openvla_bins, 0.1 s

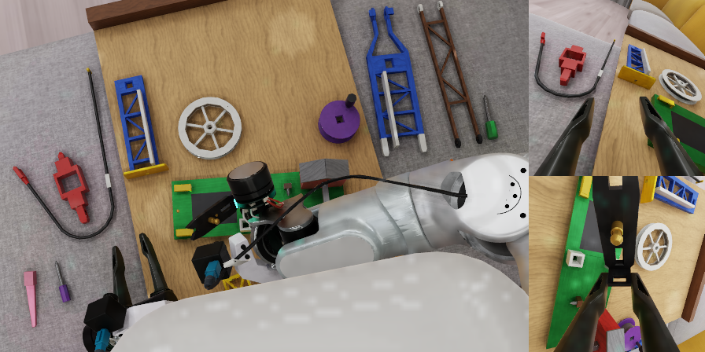R -25 33 682, -37 -25 89, -32 -87 -38, 19. L -171 93 723, -28 -87 40, 86 -41 -29, 38. Camera 781, 0 -20 -98

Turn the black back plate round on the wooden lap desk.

138 131 131 119 144 138 0 128 128 128 128 128 128 255
